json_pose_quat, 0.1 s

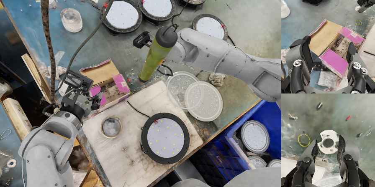R 540 -192 28, 26 7 -96, 27 -96 0, 36. L 521 95 159, 51 -75 -42, -83 -56 -1, 59. Camera 329 166 748, 14 -31 -94, -53 -82 19
{"right": {"position": [0.540, -0.192, 0.028], "rotation": [0.018, -0.981, -0.136, -0.137], "gripper": 0.036}, "left": {"position": [0.521, 0.095, 0.159], "rotation": [0.251, 0.743, -0.396, 0.478], "gripper": 0.059}}

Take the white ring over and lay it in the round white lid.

{"right": {"position": [0.541, -0.190, 0.029], "rotation": [0.020, -0.981, -0.137, -0.138], "gripper": 0.029}, "left": {"position": [0.521, 0.096, 0.159], "gripper": 0.058}}
